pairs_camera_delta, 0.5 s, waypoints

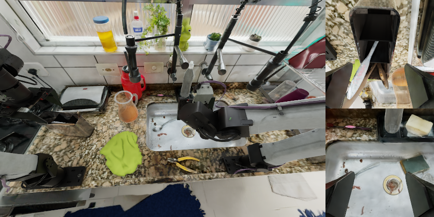R 123 -3 517, -8 -54 84, 100 -4 7, 86. L -464 17 469, -6 61 79, 7 -79 61, 87. Camera 561, 3 -61 -79

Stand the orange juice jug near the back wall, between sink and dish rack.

R: position x=-195 y=+10 z=-50 rotation rx=+4.2 ry=-4.5 rz=-5.6 grip=+1 | L: position x=+0 y=+0 z=+0 rotation rx=+0.1 ry=+0.0 rz=+0.0
